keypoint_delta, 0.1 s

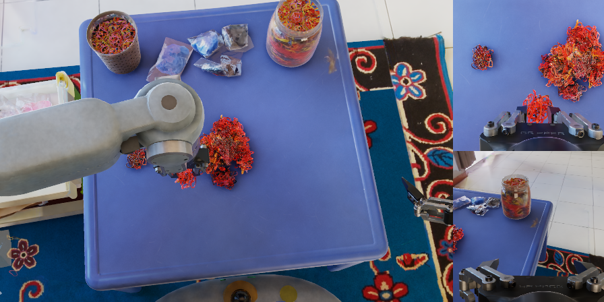R 338 804 222, -30 58 76, 93 1 36, 104. L -74 894 232, 1 100 0, 99 -1 10, 28. Camera 994, 0 96 30, 100 0 0

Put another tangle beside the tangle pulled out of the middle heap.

L465514515487499502510499501
